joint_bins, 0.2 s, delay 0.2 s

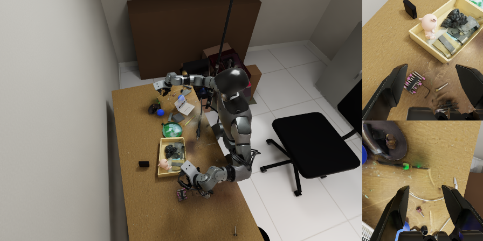R joints -47 -54 8 18 -15 72 57, 318 -372 87, 37 -23 -90, 21 -92 32, 48. L joints -22 67 14 -2 -15 42 -78, 284 249 132, 41 -55 -72, -80 -60 1, 72. Camera 378 626 1079, -11 -59 -80, -98 17 1

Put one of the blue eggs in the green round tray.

153 96 133 107 132 72 143 219 128 128 128 128 128 128 128 226
